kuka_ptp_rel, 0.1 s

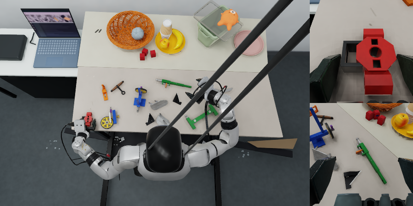R joints -37 -60 -11 -17 45 61 47, 326 -144 192, 57 66 -49, 77 -64 3, 82. L joints 13 36 51 7 -15 22 -54, 195 402 9, 87 0 -50, 0 -100 1, 70. Camera -37 39 1046, 31 0 -95, 1 -100 1

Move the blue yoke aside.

L: PTP_REL {A1 0.30, A2 -0.11, A3 0.23, A4 -0.41, A5 -0.14, A6 0.24, A7 -0.09}
L: GRIP(71.4)
